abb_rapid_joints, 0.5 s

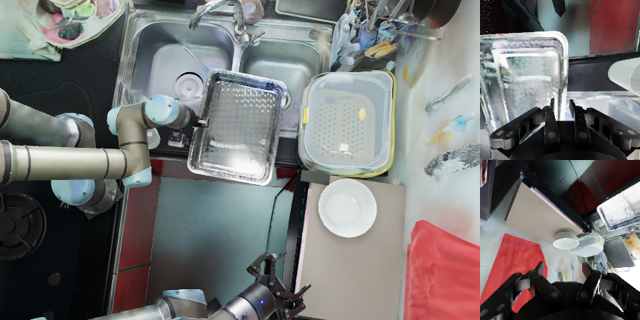R joints 64 -145 136 -136 -69 -15, 372 -233 597, 84 -1 -54, 0 100 -1, 87. L joints 63 -101 143 -145 -84 -71, 399 285 271, 24 0 -97, -69 71 -17, 36. Camera 305 -102 1660, 10 15 -98, 82 -57 0
T_ROB_R: MoveAbsJ [63.7,-144.6,135.7,-136.3,-69.0,-14.9], vmax, fine, tool0;
T_ROB_R: g_MoveTo 86.9;
T_ROB_L: MoveAbsJ [62.9,-101.2,142.8,-144.8,-83.6,-70.6], vmax, fine, tool0;
T_ROB_L: g_MoveTo 35.6;

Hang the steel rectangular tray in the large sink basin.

T_ROB_R: g_MoveTo 87.6;
T_ROB_L: MoveAbsJ [63.3,-97.3,144.4,-151.0,-83.6,-70.3], vmax, fine, tool0;
T_ROB_L: g_MoveTo 35.7;
